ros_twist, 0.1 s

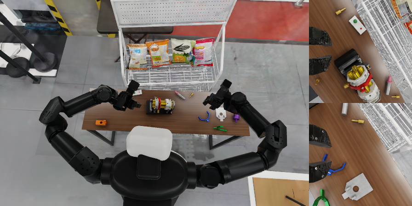R 435 -351 148, 11 2 -99, -50 -86 -7, 29. L 417 114 184, 28 -23 -93, -53 -85 5, 20. Camera 4 -26 1327, 35 2 -94, 5 -100 -1

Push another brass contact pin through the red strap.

right_twist: {linear: {x: 0.128, y: 0.118, z: -0.031}, angular: {x: -0.11, y: -0.02, z: -0.08}}
right_gripper: {position: 0.030}
left_twist: {linear: {x: 0.012, y: 0.108, z: -0.007}, angular: {x: 0.14, y: -0.27, z: -0.32}}
left_gripper: {position: 0.020}
